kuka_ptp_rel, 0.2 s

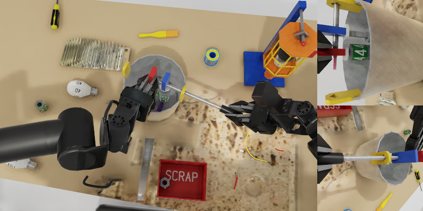R joints -30 -66 40 -116 -41 37 41, 414 -176 178, 18 69 -71, 95 -31 -7, 20. L joints -57 50 -82 -124 -95 -14 -58, 470 56 203, 81 -27 -52, 31 95 0, 12. Camera 159 1 1087, 27 3 -96, 10 -99 0

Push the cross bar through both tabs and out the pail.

R: PTP_REL {A1 -1.44, A2 2.36, A3 0.70, A4 0.04, A5 0.66, A6 2.25, A7 -0.53}
R: GRIP(0.0)
L: PTP_REL {A1 -0.01, A2 0.06, A3 0.03, A4 -0.02, A5 0.07, A6 -0.06, A7 -0.01}
L: GRIP(0.0)
